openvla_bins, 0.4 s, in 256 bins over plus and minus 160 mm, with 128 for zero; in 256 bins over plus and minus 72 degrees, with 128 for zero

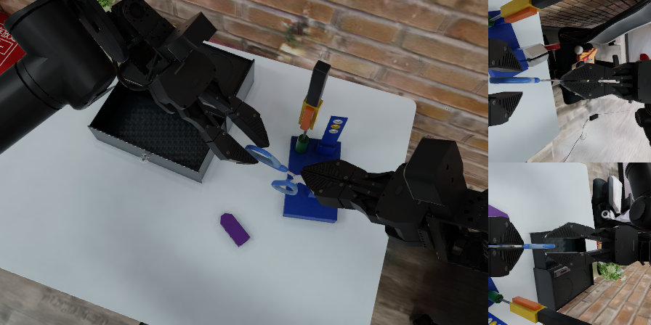R 96 20 575, -68 -20 71, 55 -77 31, 2. L 14 -20 617, 69 64 35, -55 77 -32, 27. Camera 771, 0 -38 -93

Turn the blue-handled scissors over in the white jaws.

126 134 127 154 135 101 0 109 112 120 126 132 127 67
